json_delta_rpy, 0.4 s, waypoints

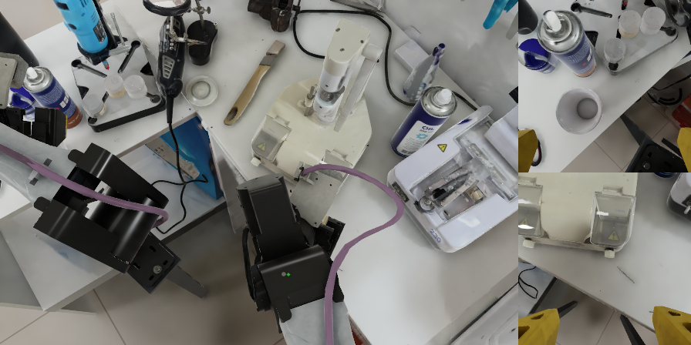R 214 -3 167, 58 16 -80, 28 -96 1, 63. L 37 419 206, 44 27 -86, 53 -85 0, 94. Camera 40 -62 829, 26 22 -94, 65 -76 0

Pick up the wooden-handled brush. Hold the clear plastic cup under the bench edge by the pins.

{"right": {"position": {"x": 10.6, "y": 104.2, "z": -28.2}, "rotation": {"roll": 1.3, "pitch": -4.7, "yaw": -0.9}, "grip": 0.61}, "left": {"position": {"x": -47.7, "y": 19.3, "z": -45.4}, "rotation": {"roll": 6.0, "pitch": -10.0, "yaw": 5.0}}}
